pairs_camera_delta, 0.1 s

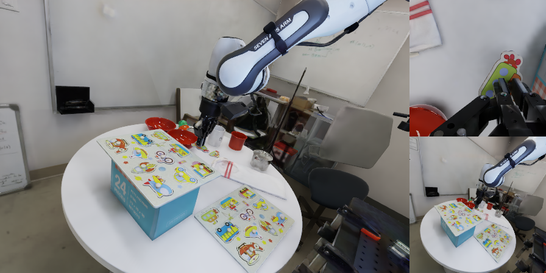R -15 22 698, -26 87 42, -52 24 -82, 12. Camera 485, 24 -88 -42

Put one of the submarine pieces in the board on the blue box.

position x=-38 y=-45 z=-28 rotation rx=+0.7 ry=-3.5 rz=-3.3 grip=-12
